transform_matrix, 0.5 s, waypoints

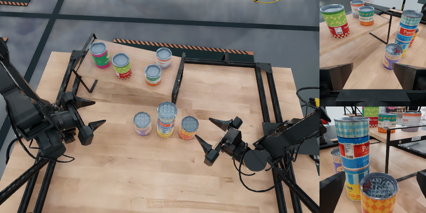R -29 -130 153, 59 79 -13, 80 -60 1, 79. L -5 246 175, 54 -70 -47, -79 -61 -1, 79. Camera -283 20 810, 45 2 -89, 7 -100 2
right matrix: 0.076 0.801 0.594 -0.029 0.110 -0.598 0.794 -0.130 0.991 0.005 -0.133 0.153; gripper: 0.079
left matrix: 0.284 -0.791 0.542 -0.005 -0.375 -0.611 -0.697 0.246 0.882 -0.006 -0.470 0.175; gripper: 0.079

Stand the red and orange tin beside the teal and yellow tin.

right matrix: 0.075 0.800 0.595 -0.029 0.116 -0.599 0.792 -0.132 0.990 0.010 -0.137 0.157; gripper: 0.080
left matrix: 0.285 -0.792 0.540 -0.005 -0.376 -0.611 -0.697 0.246 0.882 -0.005 -0.472 0.175; gripper: 0.080
